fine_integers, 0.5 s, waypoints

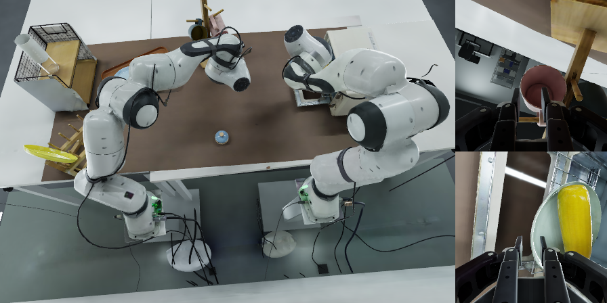R 481 -424 124, 11 -48 -87, 19 -85 49, 26. L 683 -49 170, 95 9 -30, -20 92 -35, 27. Camera -229 14 1065, 37 -2 -93, -8 -100 -2
48147,-42414,12439,26181,2849,766,2567,68350,-4892,16988,-4349,18322,-1897,2710

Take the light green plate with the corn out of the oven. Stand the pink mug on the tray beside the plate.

48146,-42413,12438,26169,2856,788,2595,71847,-5226,17153,-3918,18074,-2105,2763
